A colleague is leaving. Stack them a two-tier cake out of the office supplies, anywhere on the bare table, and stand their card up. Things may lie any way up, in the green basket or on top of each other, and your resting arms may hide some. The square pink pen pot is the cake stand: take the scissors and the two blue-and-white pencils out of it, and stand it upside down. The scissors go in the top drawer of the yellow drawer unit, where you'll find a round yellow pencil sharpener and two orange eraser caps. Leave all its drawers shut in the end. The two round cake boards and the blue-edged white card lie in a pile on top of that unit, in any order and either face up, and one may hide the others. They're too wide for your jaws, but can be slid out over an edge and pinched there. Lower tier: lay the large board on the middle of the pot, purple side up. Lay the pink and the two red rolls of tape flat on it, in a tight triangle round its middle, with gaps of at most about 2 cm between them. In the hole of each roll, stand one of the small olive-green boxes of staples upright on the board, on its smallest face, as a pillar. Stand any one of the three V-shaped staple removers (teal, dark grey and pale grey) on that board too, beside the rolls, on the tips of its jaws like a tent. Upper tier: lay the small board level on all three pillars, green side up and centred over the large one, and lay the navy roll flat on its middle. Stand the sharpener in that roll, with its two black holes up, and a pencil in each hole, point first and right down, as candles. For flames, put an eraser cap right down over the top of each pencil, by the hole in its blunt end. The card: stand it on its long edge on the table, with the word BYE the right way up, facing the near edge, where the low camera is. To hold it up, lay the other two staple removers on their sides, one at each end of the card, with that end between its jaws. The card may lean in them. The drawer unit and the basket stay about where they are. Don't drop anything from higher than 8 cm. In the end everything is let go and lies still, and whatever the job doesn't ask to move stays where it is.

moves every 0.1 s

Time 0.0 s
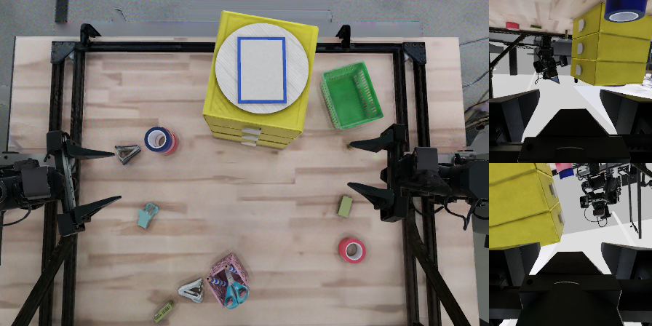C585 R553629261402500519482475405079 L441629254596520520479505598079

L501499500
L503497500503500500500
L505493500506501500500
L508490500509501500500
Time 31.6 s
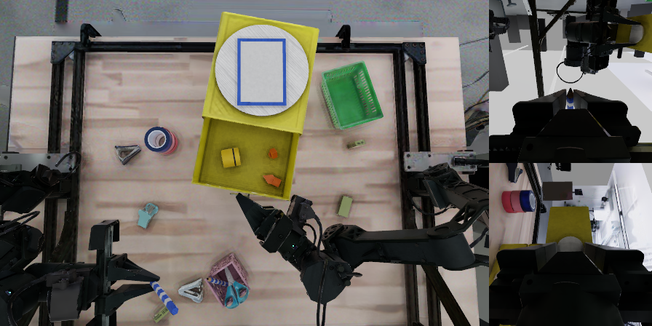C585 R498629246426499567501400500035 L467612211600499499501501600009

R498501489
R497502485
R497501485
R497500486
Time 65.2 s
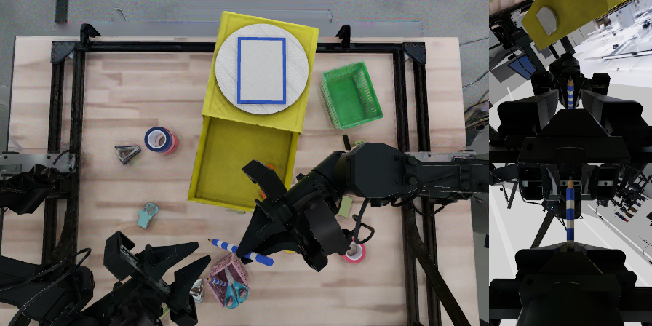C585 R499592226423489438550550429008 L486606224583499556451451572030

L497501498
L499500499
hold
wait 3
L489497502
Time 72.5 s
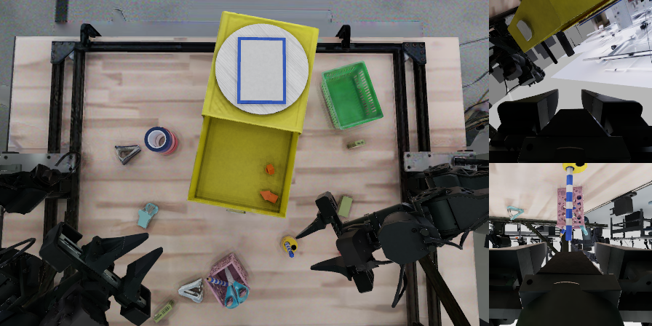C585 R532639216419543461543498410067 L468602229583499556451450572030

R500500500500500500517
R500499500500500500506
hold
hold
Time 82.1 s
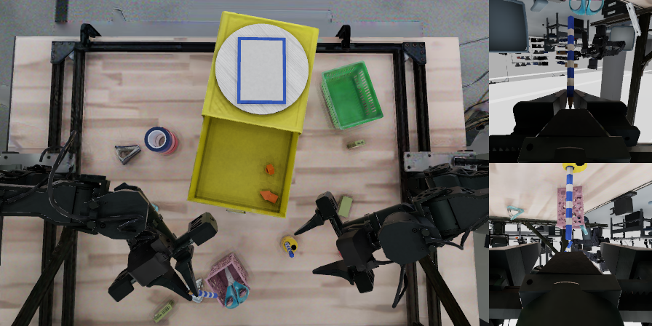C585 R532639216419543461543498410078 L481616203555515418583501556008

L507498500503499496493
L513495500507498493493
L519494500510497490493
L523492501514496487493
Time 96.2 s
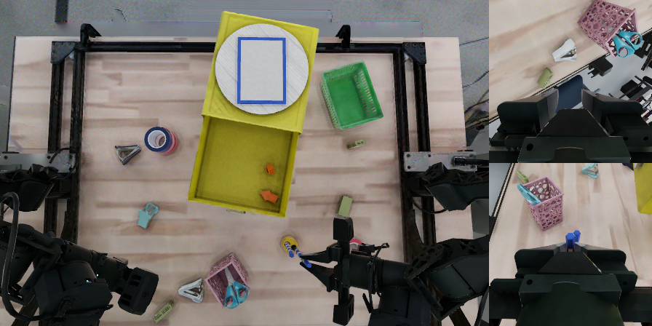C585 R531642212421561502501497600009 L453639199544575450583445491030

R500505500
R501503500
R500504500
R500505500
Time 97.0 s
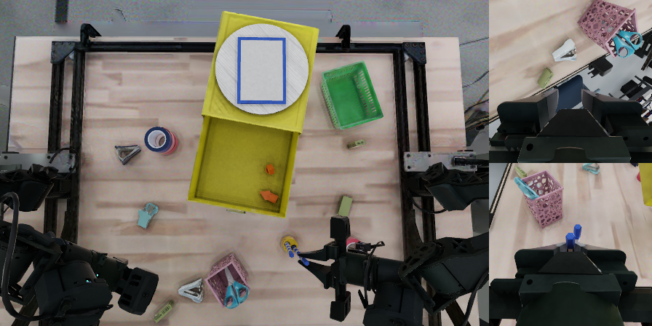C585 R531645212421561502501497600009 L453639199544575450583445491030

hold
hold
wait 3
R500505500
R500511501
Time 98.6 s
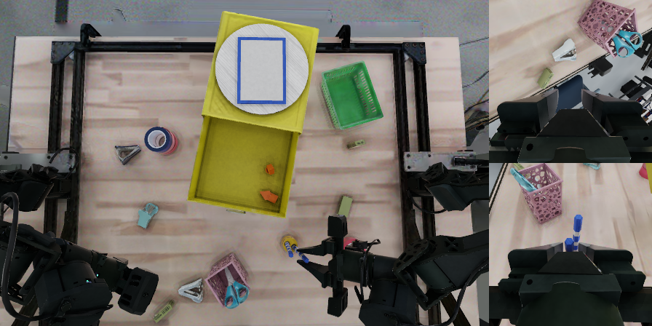C585 R531649212421561502501497600019 L453639199544575450583445491030

R510493499
R512491500
R512490500
R513490499
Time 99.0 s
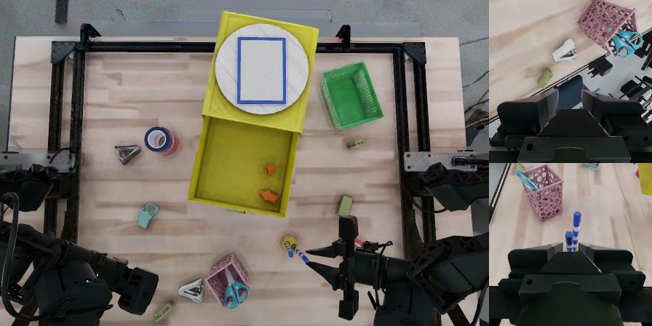C585 R536646212421561502501497600019 L453639199544575450583445491030

R513490499
R509483500
R504475500
R501473501499500500540
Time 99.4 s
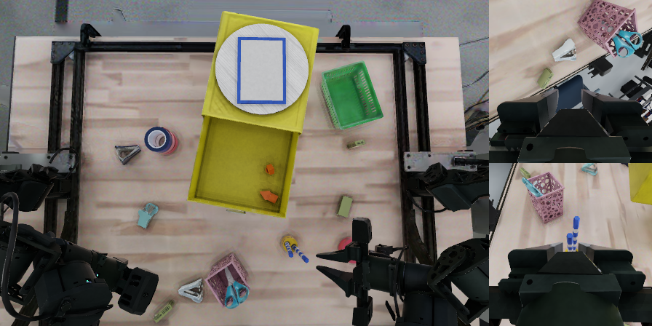C585 R538638212421561502501497600025 L453639199544575450583445491030

R501476501500500500540
R500486500500500500540
R500495499500500500528
R500499500500500500516
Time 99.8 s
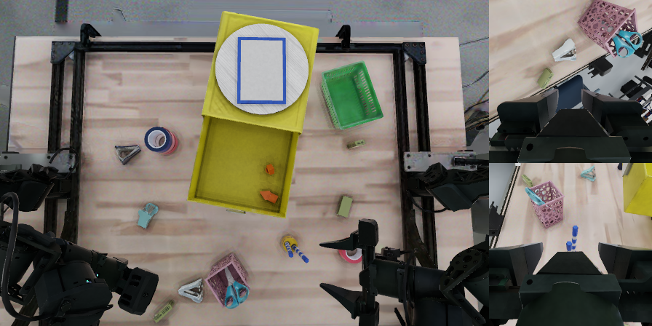C585 R538633212421561502501497600075 L453639199544575450583445491030

R500500500500500500506
hold
hold
hold
R500500500492506500460
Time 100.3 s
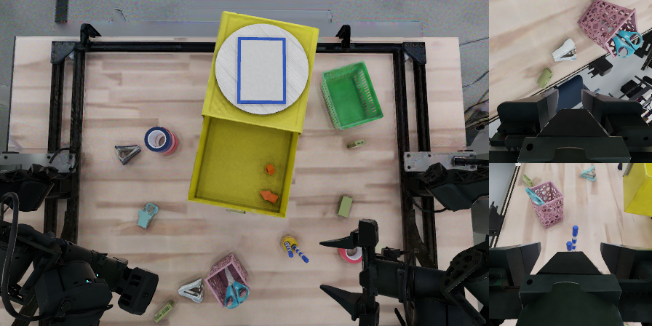C585 R538633212421561502502498600072 L453639199544575450583445491030

R500500500485511500460
R500499500473519501461
R500500500466524501480
R500501500462527501492
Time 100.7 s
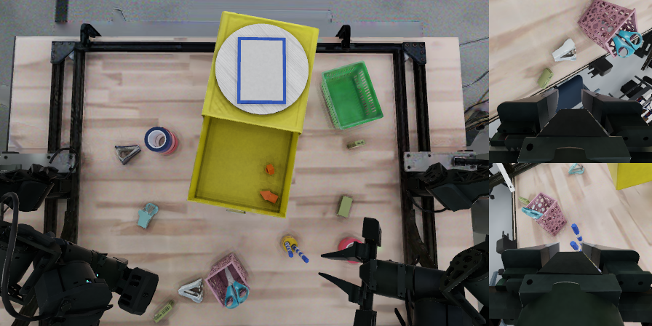C585 R538633212421561502529534589028 L453639199544575450583445491030

R500499500462528501500
R500500500463528501500
R500500500463527501500
R500500500463527501500
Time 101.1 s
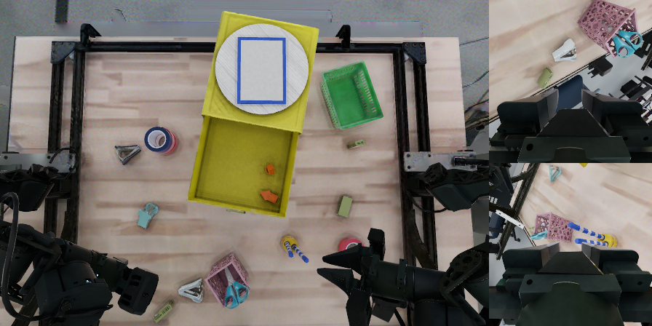C585 R538633212421561502556570545027 L453639199544575450583445491030

R500500500462527501500
R500499500469522501500
R500500500478516500500
R499500500489508500500
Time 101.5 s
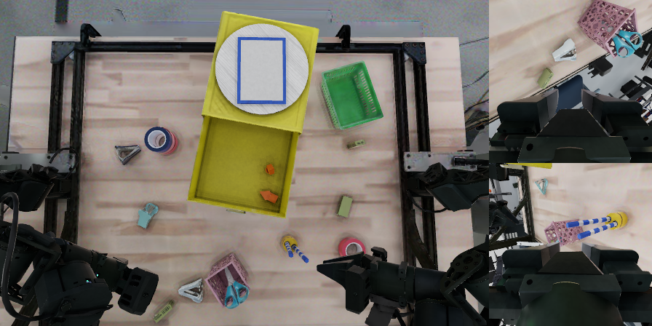C585 R538633212421561502561579499027 L453639199544575450583445491030

R499500500496503500500
hold
hold
hold
R499500500499501499500
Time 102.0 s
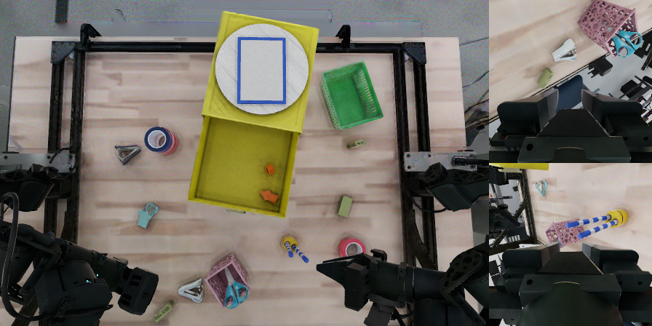C585 R538633212421562502562579497027 L453639199544575450583445491030

R496499504496504496500
R491496509491509492500
R487495513485515489500
R485494518481520486500
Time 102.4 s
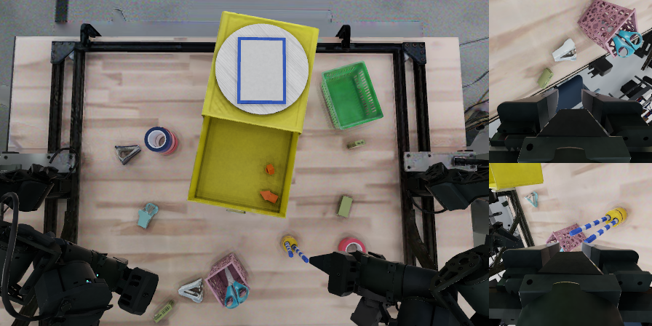C585 R534632216430571504568569476027 L453639199544575450583445491030

R485493523478525484500
R488490527476529482500
R491488530474532481500
R494487532473535481500
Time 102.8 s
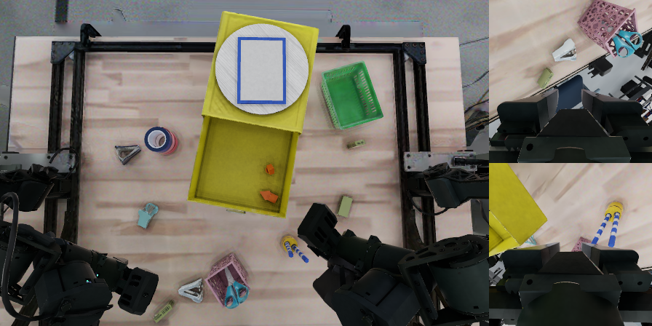C585 R530628227452588504561536429027 L453639199544575450583445491030

R498486532473536481500
R501484531474537482500
R504483528476536483500
R504483524478533485500
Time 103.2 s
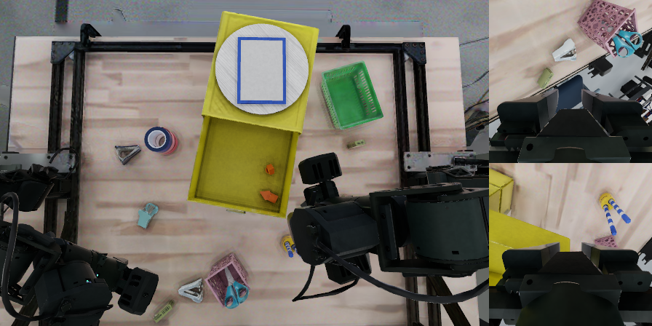C585 R530622239475596491519496402027 L453639199544575450583445491030

R504485519482528488500
R504489514487521491500
R503493507492512495500
R501497503497505498500
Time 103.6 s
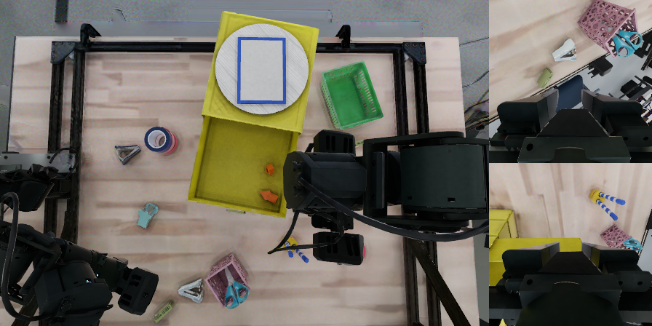C585 R531618244482597482492480402027 L453639199544575450583445491030

hold
hold
hold
hold
R488499502500500502500
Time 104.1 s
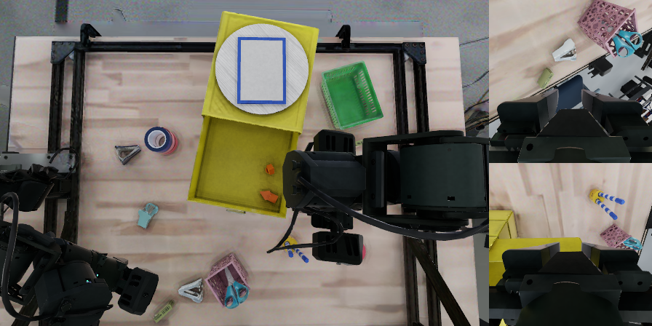C585 R530618244482597482492480402027 L453639199544575450583445491030

R477499502499500503500
R468499504499500503500
R465499504499499504500
R477498502
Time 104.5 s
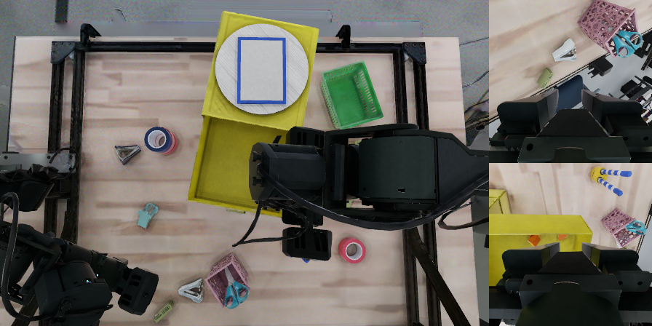C585 R518618245478596481493479403027 L453639199544575450583445491030

R481502502
R477504503499500501500
R483511502499500499500
R494517501500500497500
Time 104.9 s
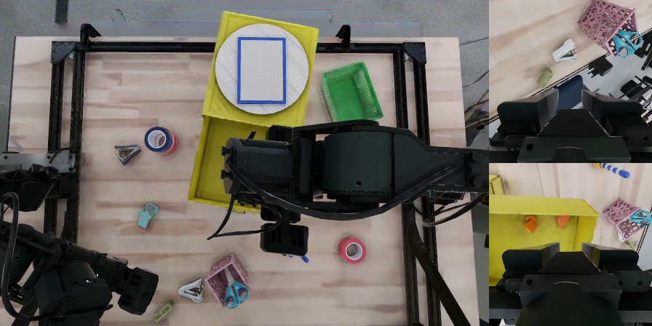C585 R512621246478595480493478403027 L453639199544575450583445491030

R500519500500500494500
R500517500500500494500
R500514500500500495500
R501513500500500495500
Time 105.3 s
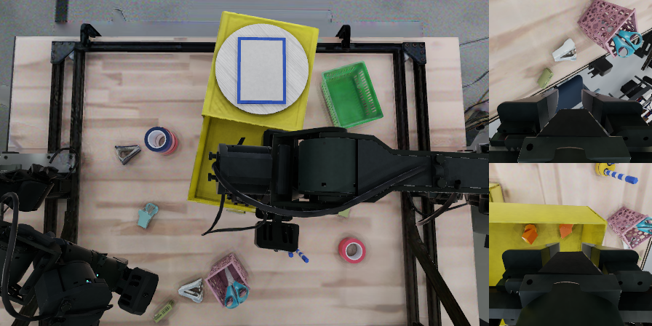C585 R512627246485597480492479403027 L453639199544575450583445491030

R500512500501500496500
R500511500
R500510500500500498500
R500508500499500497500
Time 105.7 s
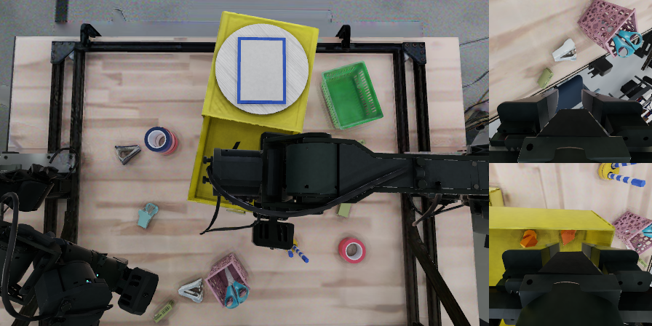C585 R512631245489598481491480402027 L453639199544575450583445491030

R500506500500500497500
R501506500500500497500
R500507500500500497500
R500507500500500497500
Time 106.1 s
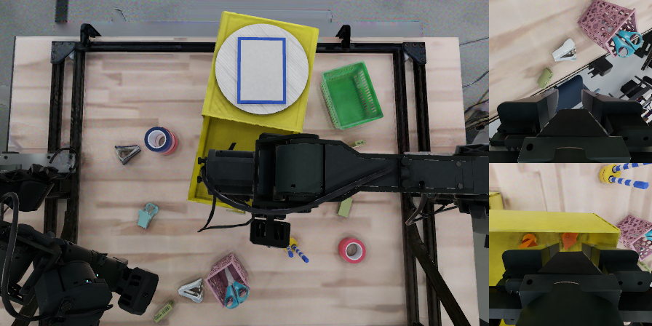C585 R512634245493598481490480403027 L453639199544575450583445491030

R500506500500500497500
R500506500
R500504500
hold
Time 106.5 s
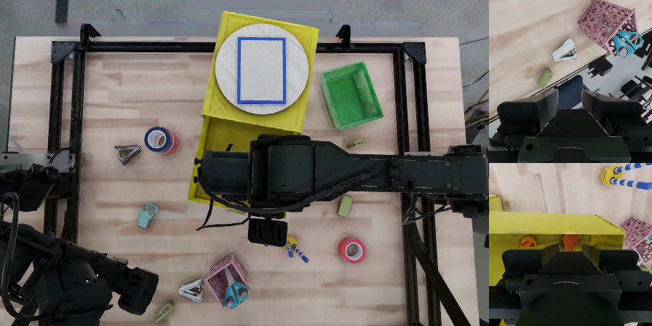C585 R512636245495598481490480403027 L453639199544575450583445491030

R501500500500500499495
R501500500500500499495
R500500500500500499490
R500500500500500500490
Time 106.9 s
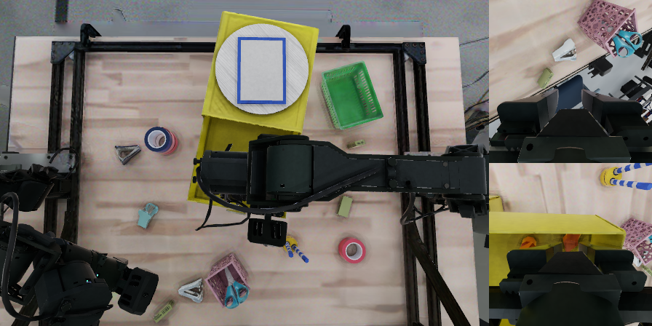C585 R512636245496598481489480403019 L453639199544575450583445491030

R500500500500500500490
R500500500500500500492
R500500500500500500495
R500500500500500500495
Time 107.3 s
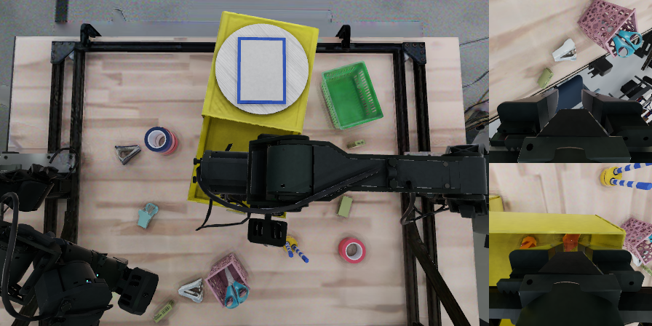C585 R512636246496598481489480403017 L453639199544575450583445491030

R500501500500500500505
hold
R498500501500497501500
R495499501501495502500
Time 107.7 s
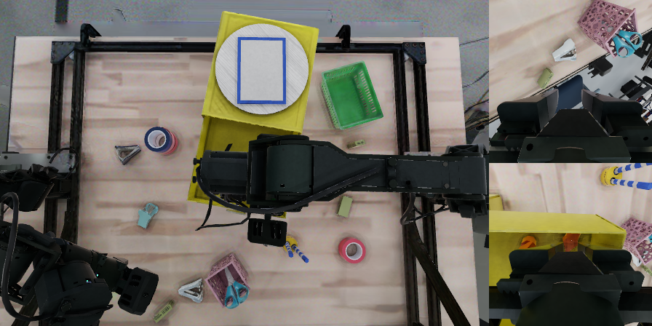C585 R512636246496598481491480402017 L453639199544575450583445491030

R493498502501493503500
R492499503501493504500
R493499503501492504500
R493499502501492503500
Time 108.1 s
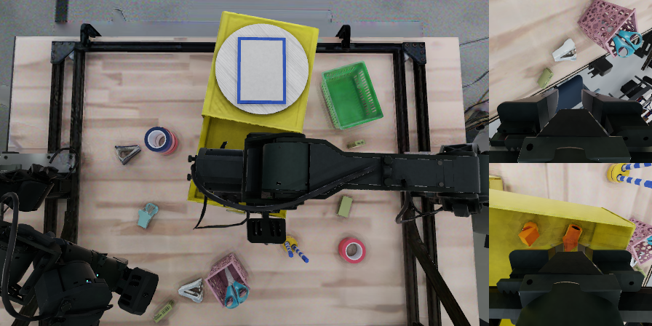C585 R509635246493598481502481402017 L453639199544575450583445491030

R495500502500495502500
R496499502500496502500
R496500502500496502500
R495499501501495503500
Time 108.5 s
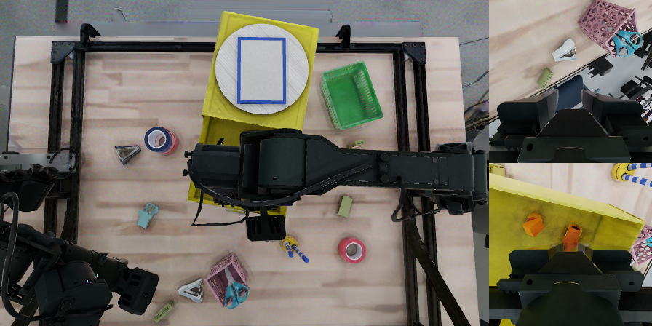C585 R507635247491598481509481402017 L453639199544575450583445491030

R497500500501496502500
R496500501500497501500
R496500501500496501500
R496499502500496502500
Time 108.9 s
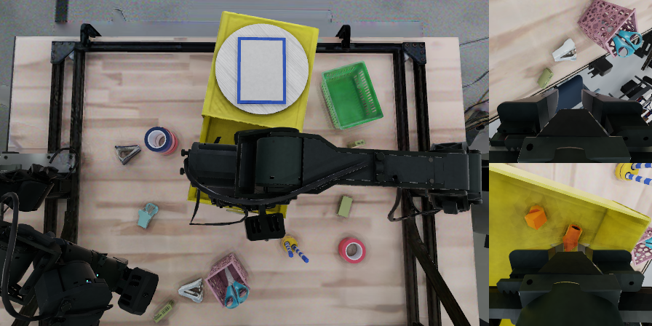C585 R505635248490598481514482403017 L453639199544575450583445491030

hold
hold
hold
hold
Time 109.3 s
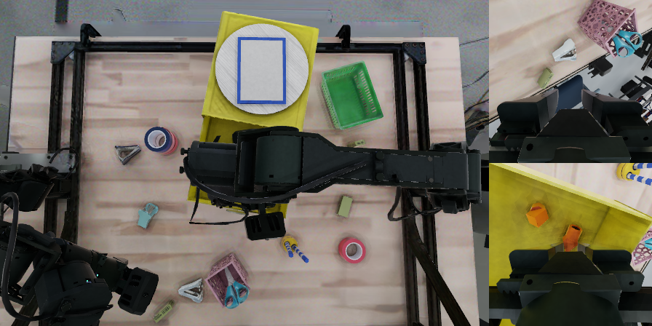C585 R505635248490597480516482403017 L453639199544575450583445491030

R500500500500500500514
R500500500500500500511
R500500500500500500507
hold
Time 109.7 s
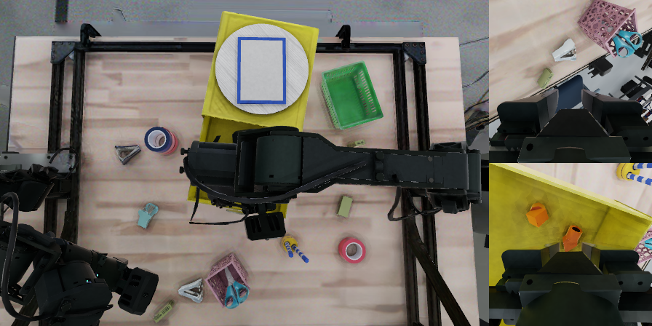C585 R505635248490597480516482403028 L453639199544575450583445491030

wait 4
R502500499501504499500
R503500499501508498500
R505501499501513496500
R507502499501516495500
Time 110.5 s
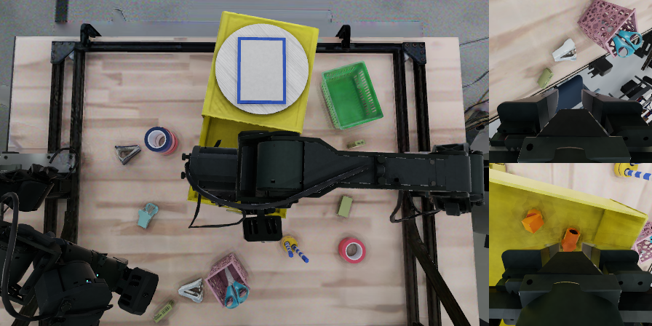C585 R506636247491598483503483401028 L453639199544575450583445491030

R507502499501518495500
R507503499501518495500
R506502499500514496500
R505501499500510497500
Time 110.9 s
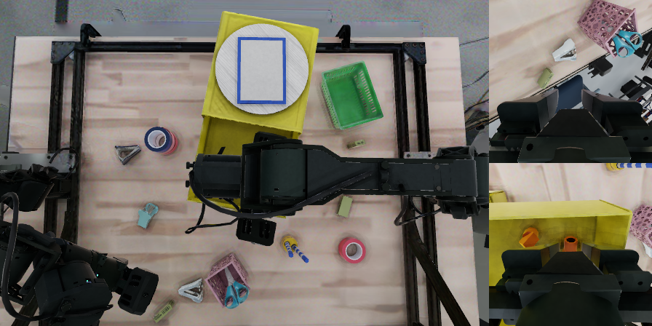C585 R509636247493599487481486403028 L453639199544575450583445491030

R503501500500505498500
hold
R500500500500500500479
R500500500500499500479
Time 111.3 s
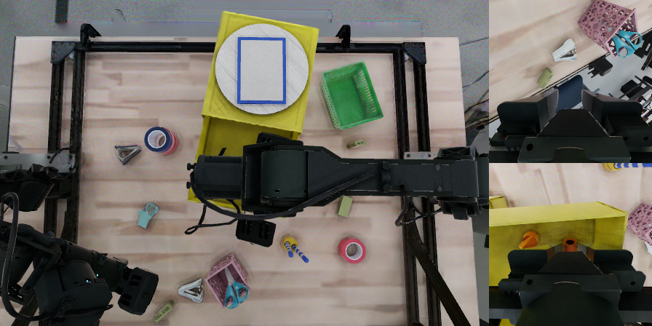C585 R509636247494599487478486404017 L453639199544575450583445491030

R500500500500500500488
R500500501500500500492
R500500501500500500492
R500500500500500500492
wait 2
R500492500501500504490
R500483500501500507490
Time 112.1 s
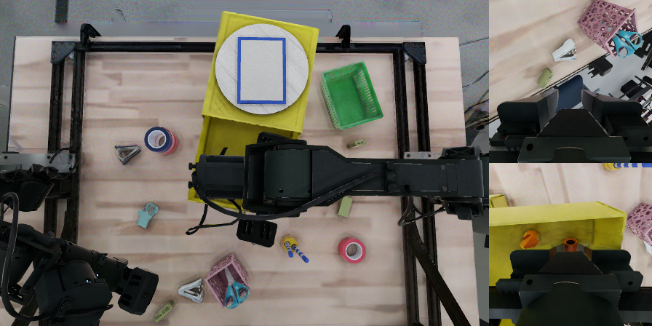C585 R509634247491599487479485403016 L453639199544575450583445491030

R500477500500500508490
R500475500500500508490
R500475500500500508490
R501475500500500509490
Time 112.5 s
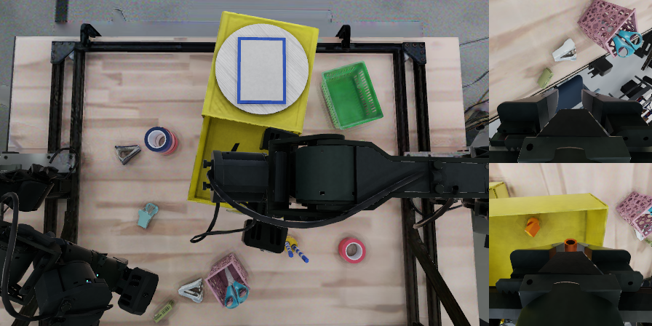C585 R509625247480597487480483403016 L453639199544575450583445491030

R500476500499500507490
R500478500499500505490
R500488500
R500496500
